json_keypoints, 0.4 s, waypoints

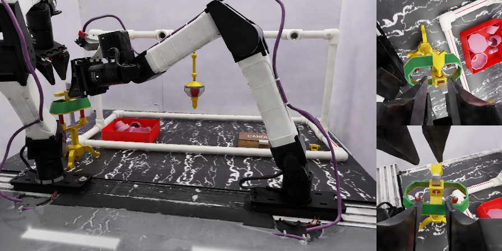R 139 289 226, 32 93 -16, 95 -33 0, 35. L 151 355 261, 36 27 -89, 91 -31 28, 32. Camera -589 -155 383, 94 15 -31, 16 -99 0
{"right": {"points": [100.8, 177.0, 244.4, 113.4, 298.0, 225.6, 165.5, 280.1, 225.7]}, "left": {"points": [107.6, 322.7, 367.7, 174.9, 346.8, 267.8, 127.4, 363.1, 253.4]}}

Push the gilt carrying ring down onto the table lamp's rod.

{"right": {"points": [101.7, 176.1, 244.4, 115.5, 296.8, 224.3, 167.6, 278.2, 224.7]}, "left": {"points": [107.5, 322.8, 367.6, 174.9, 346.9, 267.8, 127.0, 363.3, 253.3]}}
